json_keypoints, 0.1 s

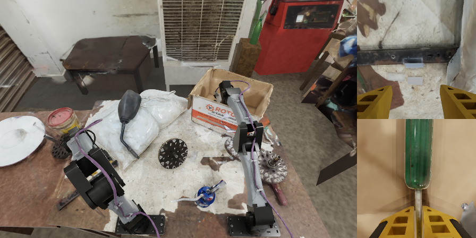R 586 -168 38, 33 3 -94, 23 -97 4, 5. L 218 431 80, 2 1 -100, 69 -72 0, 52. Camera -106 60 840, 62 2 -78, 2 -100 -1
{"right": {"points": [546.9, -172.5, 151.6, 583.1, -156.1, 37.7, 589.0, -180.7, 38.8]}, "left": {"points": [216.6, 429.5, 200.0, 243.4, 404.7, 80.1, 193.4, 456.6, 79.9]}}

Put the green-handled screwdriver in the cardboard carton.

{"right": {"points": [546.7, -172.3, 149.1, 582.4, -158.9, 34.9, 587.0, -178.4, 35.8]}, "left": {"points": [213.9, 427.4, 200.1, 237.5, 400.1, 80.1, 187.4, 452.0, 80.1]}}
